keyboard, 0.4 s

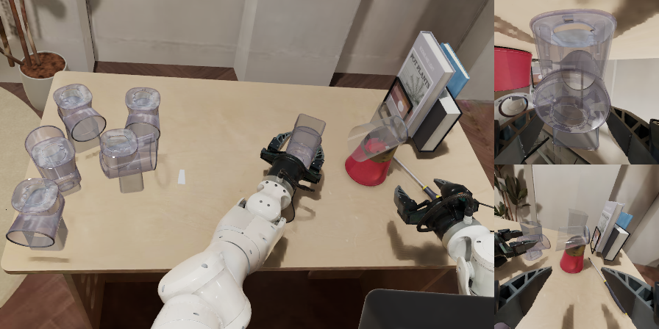R 464 683 538, -11 37 92, 97 -18 18, 85. L 250 753 702, 43 -3 90, -90 1 43, 70. Camera 851, 11 77 63, 99 -14 0

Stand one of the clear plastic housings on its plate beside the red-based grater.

L> z14
